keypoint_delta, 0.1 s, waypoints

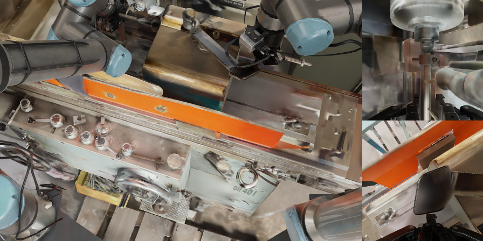R 218 802 564, 0 100 0, -64 0 77, 0. L -180 875 797, 16 84 52, 26 -54 80, 28. Camera 1315, 1 90 43, 100 -1 0

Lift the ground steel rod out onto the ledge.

R502505499500500498500500498 L501505504501503495503498503
